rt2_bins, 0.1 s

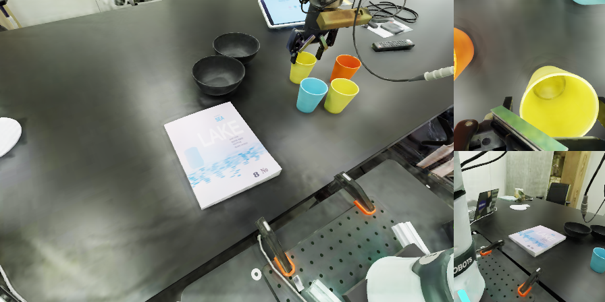R 599 -282 74, -1 -1 -100, 20 98 -1, 88. Camera 139 273 483, 50 -30 -81, -47 -88 3

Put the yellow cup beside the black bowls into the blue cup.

0 128 128 128 128 128 128 0
